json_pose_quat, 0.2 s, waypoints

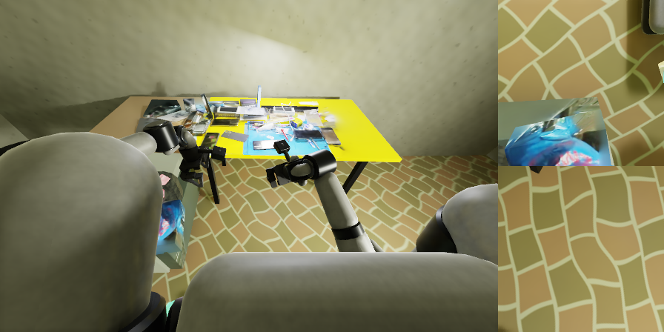R 505 -55 133, 56 24 -79, 40 -91 1, 89. L 479 223 157, -1 -18 -98, -100 4 1, 89. Base. Camera 62 62 626, 70 0 -71, 0 -100 1
{"right": {"position": [0.505, -0.055, 0.133], "rotation": [0.063, -0.925, -0.197, -0.318], "gripper": 0.089}, "left": {"position": [0.479, 0.223, 0.157], "rotation": [0.070, 0.691, -0.717, 0.062], "gripper": 0.089}, "base": [0.000, 0.000, 0.000]}

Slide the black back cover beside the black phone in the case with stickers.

{"right": {"position": [0.505, -0.055, 0.132], "rotation": [0.062, -0.925, -0.196, -0.318]}, "left": {"position": [0.480, 0.223, 0.157], "rotation": [0.070, 0.690, -0.717, 0.062]}, "base": [0.010, 0.001, -0.004]}
